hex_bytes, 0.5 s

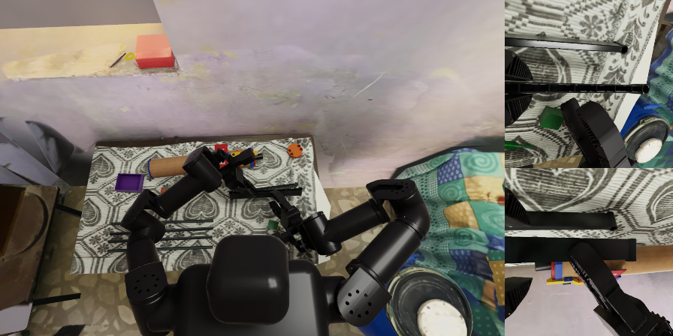R 73 1042 267, -50 42 76, -3 -88 47, 56. L -4 1050 286, 59 74 -33, 5 -44 -90, 15. Camera 1153, -1 94 35, 100 1 0

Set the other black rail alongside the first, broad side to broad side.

74B80F695B328D89C230B7707B28CD9E48158E3FFF
